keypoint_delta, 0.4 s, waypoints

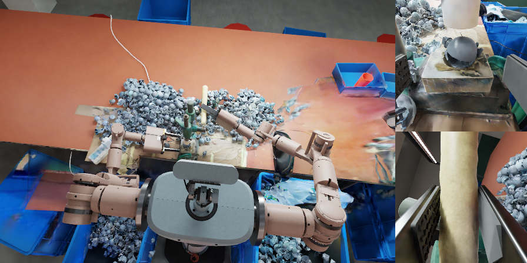R 54 995 701, -86 -15 49, 1 95 30, 29. L -87 1184 586, 97 25 -2, -2 -1 -100, 82. Camera 1259, 2 87 49, 100 -2 0

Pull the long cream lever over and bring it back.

R502508501500479502501546507 L500500500500500500500500500
